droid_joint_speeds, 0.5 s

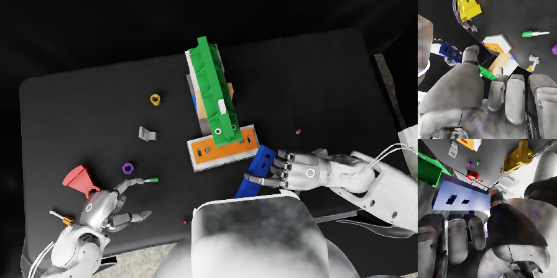R joints 30 -71 30 114 -137 -49 29, 281 -84 243, 24 75 -61, -22 -57 -79, 59, tips -51 -63 199, -49 -137 199, -22 -78 94, -2 -80 88, 17 -86 79. L joints -35 -56 92 110 -99 -10 20, 273 224 134, 12 -74 -66, 99 15 0, 73, tips -61 56 192, -62 143 193, -27 82 91, -7 83 86, 12 89 76. Camera 188 52 1101, 23 -3 -97, -13 -99 0

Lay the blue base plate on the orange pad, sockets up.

[0.00, 0.00, 0.00, 0.00, 0.00, 0.00, 0.00, 0.46, 0.000, 0.000, 0.000, 0.000, 0.000, 0.000, 0.000, 0.000, 0.000, 0.000, 0.000, 0.000, 0.000, 0.000, 0.000, 0.49, 0.04, -0.56, -0.03, 0.79, 0.18, -0.28, 0.22, 0.000, 0.000, 0.000, 0.000, 0.000, 0.000, 0.000, 0.000, 0.000, 0.000, 0.000, 0.000, 0.000, 0.000, 0.000]
